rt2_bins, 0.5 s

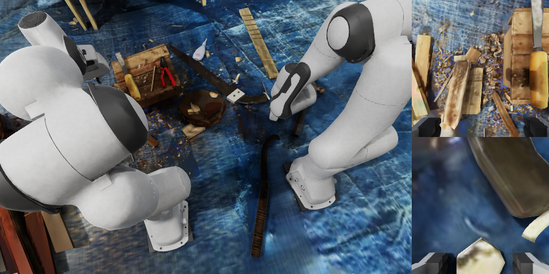R 343 -291 13, 0 0 -100, 86 -51 0, 58. L 460 468 297, 6 1 -100, 18 -98 0, 75. Camera -132 171 970, 39 -9 -92, -25 -97 0

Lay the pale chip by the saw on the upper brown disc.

0 128 128 128 128 128 128 108 128 128 128 128 128 128 0
